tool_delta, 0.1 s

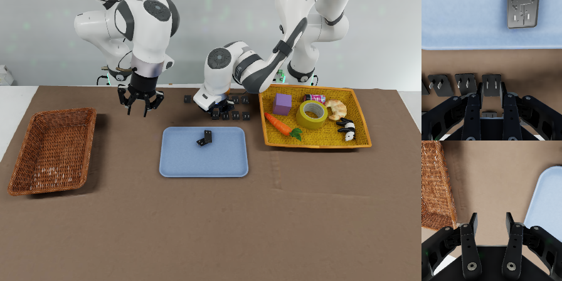R -224 686 603, -32 94 -14, 94 33 12, 48. L 40 842 741, 0 97 24, -100 1 0, 28. Camera 868, 2 81 58, 100 -2 0

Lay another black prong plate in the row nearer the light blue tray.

R500500500500500500501 L499499497500500500499
